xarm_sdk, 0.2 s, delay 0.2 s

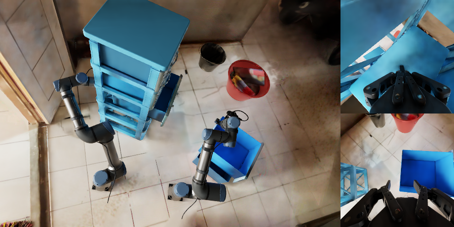R 436 -492 639, 34 -13 -93, -41 -91 -2, 70. L 671 336 554, 25 -96 -16, 67 5 74, 0. Camera -282 151 2068, 45 -15 -88, 10 -97 22
right.set_servo_cartesian([436.3, -492.3, 638.7, -179.0, -21.4, -24.5])
right.set_gripper_position(683)
left.set_servo_cartesian([671.4, 336.4, 553.8, 102.3, 40.5, 22.5])
left.set_gripper_position(0)

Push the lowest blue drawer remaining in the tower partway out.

right.set_servo_cartesian([475.9, -369.3, 677.5, -176.4, -27.7, -21.3])
right.set_gripper_position(681)
left.set_servo_cartesian([671.4, 331.9, 553.6, 101.8, 40.0, 21.2])
left.set_gripper_position(1)
